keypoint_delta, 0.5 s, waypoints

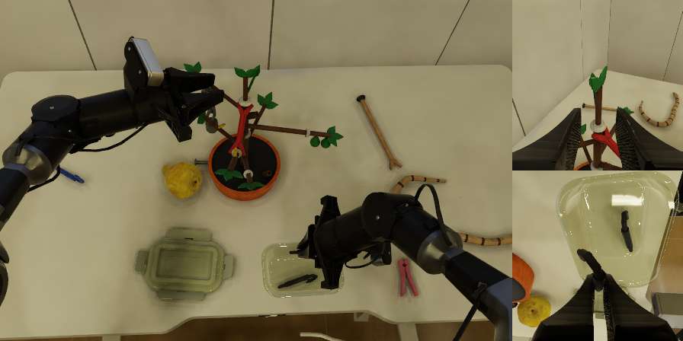R 107 755 283, -40 91 11, -5 10 -99, 7. L -52 560 467, 89 16 43, 44 -1 -90, 29. Camera 855, 2 86 50, 100 -3 0

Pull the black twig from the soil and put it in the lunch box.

R497535494500502487501499500 L500500500502500496498500504
